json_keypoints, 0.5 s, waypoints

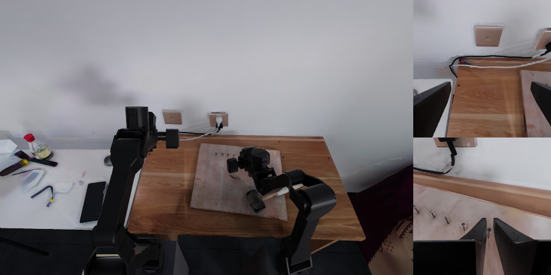R 428 -106 49, 86 24 -44, 27 -96 -1, 8. L 348 235 276, 75 0 -66, 0 -100 0, 86. Camera -118 47 838, 63 1 -77, 2 -100 0
{"right": {"points": [324.4, -135.7, 102.4, 424.3, -93.0, 49.5, 431.8, -119.9, 49.3]}, "left": {"points": [257.2, 235.0, 354.6, 347.9, 181.7, 276.2, 347.7, 287.7, 275.7]}}

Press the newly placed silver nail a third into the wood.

{"right": {"points": [328.2, -134.8, 101.7, 429.6, -95.8, 49.6, 434.9, -115.1, 49.5]}, "left": {"points": [257.1, 235.0, 354.7, 347.9, 181.8, 276.4, 347.7, 287.8, 275.8]}}
